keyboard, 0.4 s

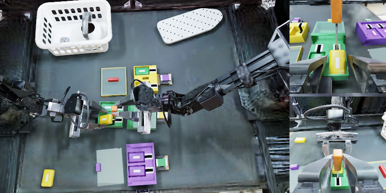R -85 677 207, -95 32 4, 4 1 100, 16. L -140 786 207, 90 44 -5, -5 -1 -100, 41. Camera 831, 0 94 34, 100 0 0

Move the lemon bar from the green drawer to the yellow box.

R> x16 L> f1
